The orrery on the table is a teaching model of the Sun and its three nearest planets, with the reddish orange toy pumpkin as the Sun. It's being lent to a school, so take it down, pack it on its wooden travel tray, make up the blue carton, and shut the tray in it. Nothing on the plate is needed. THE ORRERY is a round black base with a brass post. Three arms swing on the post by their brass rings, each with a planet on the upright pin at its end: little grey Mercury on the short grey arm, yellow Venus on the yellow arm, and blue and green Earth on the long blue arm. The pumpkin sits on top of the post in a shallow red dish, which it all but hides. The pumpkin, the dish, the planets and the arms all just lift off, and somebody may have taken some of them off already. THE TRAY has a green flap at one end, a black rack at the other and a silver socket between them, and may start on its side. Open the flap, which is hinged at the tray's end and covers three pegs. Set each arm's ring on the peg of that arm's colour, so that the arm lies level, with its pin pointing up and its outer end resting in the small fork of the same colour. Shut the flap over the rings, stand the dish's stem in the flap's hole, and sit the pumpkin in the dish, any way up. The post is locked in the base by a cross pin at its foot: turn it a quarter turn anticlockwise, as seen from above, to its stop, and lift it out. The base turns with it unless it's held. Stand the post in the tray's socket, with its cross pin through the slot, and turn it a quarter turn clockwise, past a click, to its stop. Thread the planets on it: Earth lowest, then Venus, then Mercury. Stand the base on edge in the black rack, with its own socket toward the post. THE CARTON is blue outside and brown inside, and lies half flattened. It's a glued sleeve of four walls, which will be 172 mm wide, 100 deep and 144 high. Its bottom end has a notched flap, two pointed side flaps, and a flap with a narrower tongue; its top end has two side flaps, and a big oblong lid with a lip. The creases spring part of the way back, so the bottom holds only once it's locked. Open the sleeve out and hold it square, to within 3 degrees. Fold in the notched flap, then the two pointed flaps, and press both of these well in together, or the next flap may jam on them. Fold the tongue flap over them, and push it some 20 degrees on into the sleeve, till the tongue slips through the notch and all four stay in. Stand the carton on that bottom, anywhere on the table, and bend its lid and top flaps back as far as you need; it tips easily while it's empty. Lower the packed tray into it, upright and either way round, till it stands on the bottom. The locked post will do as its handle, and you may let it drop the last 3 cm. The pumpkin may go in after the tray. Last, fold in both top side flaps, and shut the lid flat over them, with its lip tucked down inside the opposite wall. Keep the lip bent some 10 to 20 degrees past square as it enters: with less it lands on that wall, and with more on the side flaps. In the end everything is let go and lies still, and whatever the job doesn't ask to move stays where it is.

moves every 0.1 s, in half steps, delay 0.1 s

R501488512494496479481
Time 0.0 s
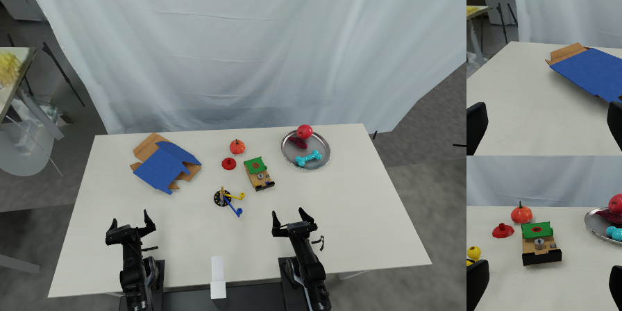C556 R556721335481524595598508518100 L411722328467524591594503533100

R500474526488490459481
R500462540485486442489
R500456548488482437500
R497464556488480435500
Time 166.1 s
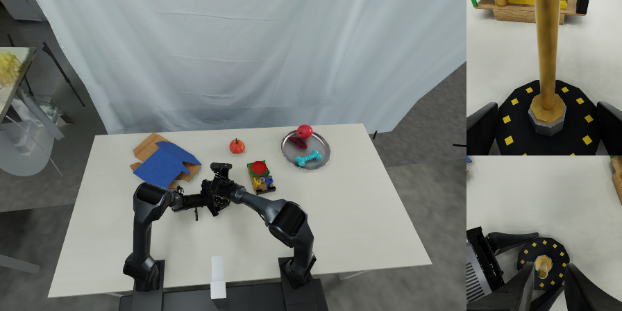C556 R497737366504590543600500490025 L497762366581547534539500408080

R496520504
R496514502
R494510501498498500476
R494510501498498500476
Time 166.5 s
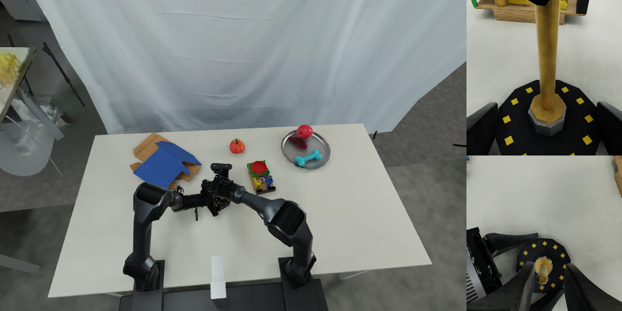C556 R497738366504590543600501491012 L497762366581547534539500408080

R496510500498498500489
R500510500498500500493
R498510500498500500493
R500508498498500498493
R502508498
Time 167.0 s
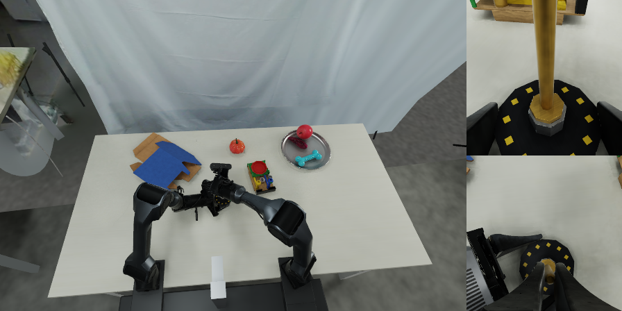C556 R496738366502590543600502491008 L497762366581547534538500408080

R500506498
R500506500
R500506500
R500506500
R500506498
R500506498
R500504498
R502504498
R502504498
R500506498
R500504498
R500504498
R500504498498480500493
R498504498500458500493
R500504498500440500493
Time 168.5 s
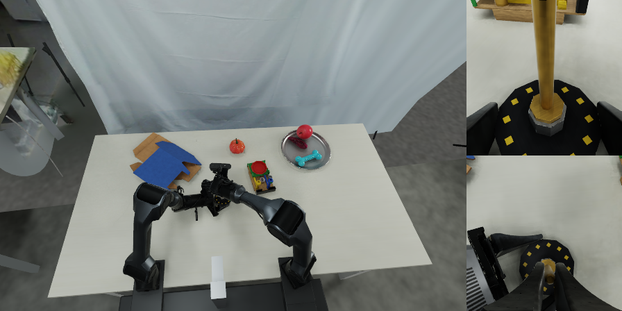C556 R496738367500590543600501500008 L497762366581547534539500408080

R500504498500434500493
R498504498500432500493
R498504498500432500493
R500504496500432500493
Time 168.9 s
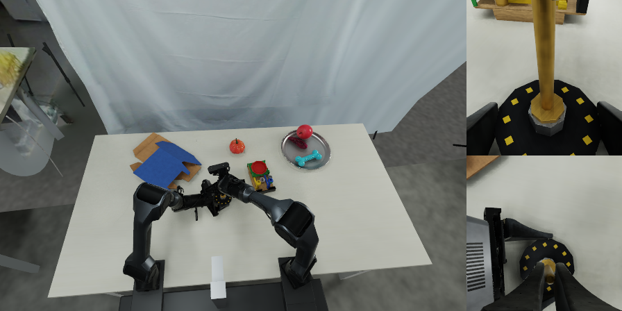C556 R496738367484590540594501535008 L497762366581547534539500408080

R500504496502432500493
R501504494502432498493
R501504494502432498493
R501504494502432498493
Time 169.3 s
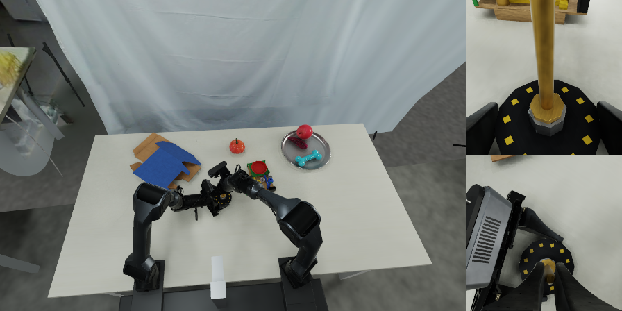C556 R495738367471590531575501567008 L496762366581547534539500408080

R501504494502432498493
R503504492502432498493
R501504492500432498493
R501504492500430498493
